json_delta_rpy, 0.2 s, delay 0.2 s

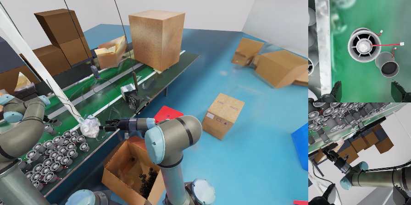R 364 231 336, 8 100 0, -82 7 57, 87. L 589 774 154, 20 -16 -97, 62 79 0, 77. Camera -89 -65 970, 69 -4 -72, -8 -100 -2

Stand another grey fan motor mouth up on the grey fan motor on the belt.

{"right": {"grip": 1.00}, "left": {"position": {"x": -7.2, "y": -10.9, "z": -0.1}, "rotation": {"roll": 0.0, "pitch": 0.0, "yaw": -0.5}, "grip": 0.87}}
